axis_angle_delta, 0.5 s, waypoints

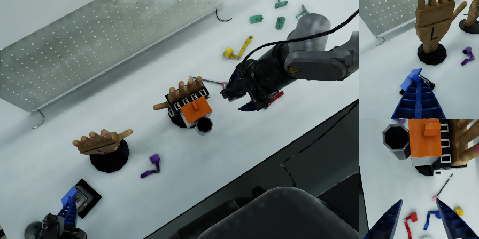R 316 -254 156, 10 35 -93, 99 -12 6, 64. L 301 275 122, 64 -50 -58, -62 -78 0, 0. Camera 189 9 1055, 17 -10 -98, -53 -85 0

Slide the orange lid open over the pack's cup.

right position: 2.7 9.9 5.6; rotation: 0.96 -0.10 -0.25 21.1; gripper: 6.4
left position: 4.0 1.2 1.4; rotation: 0.52 -0.60 -0.61 0.4
